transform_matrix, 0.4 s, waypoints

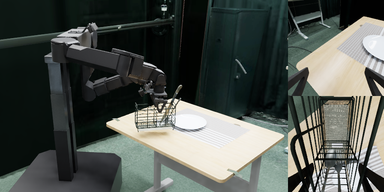R 470 -170 152, -3 -1 -100, -29 96 0, 79. L 450 221 139, 93 -3 -36, -2 -100 2, 99. Camera 560 -1767 802, -10 93 -34, 99 10 0
right matrix: -0.956 -0.292 -0.027 0.470 -0.292 0.956 -0.008 -0.170 0.028 0.000 -1.000 0.152; gripper: 0.079
left matrix: 0.364 -0.021 0.931 0.450 0.012 -1.000 -0.027 0.221 0.931 0.021 -0.364 0.139; gripper: 0.099

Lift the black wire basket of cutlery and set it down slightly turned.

right matrix: -0.894 -0.448 -0.013 0.460 -0.448 0.894 -0.014 -0.166 0.018 -0.006 -1.000 0.142; gripper: 0.037
